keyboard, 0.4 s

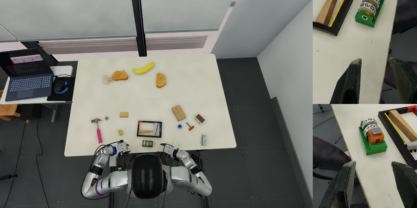R 24 1047 79, -83 47 30, 35 1 94, 45. L -181 1034 77, 66 73 18, 29 -3 -96, 35. Camera 1104, 0 94 35, 100 0 0

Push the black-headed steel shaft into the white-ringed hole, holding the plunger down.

R> x1 L> a56 f3 s12 k1 q9 j2
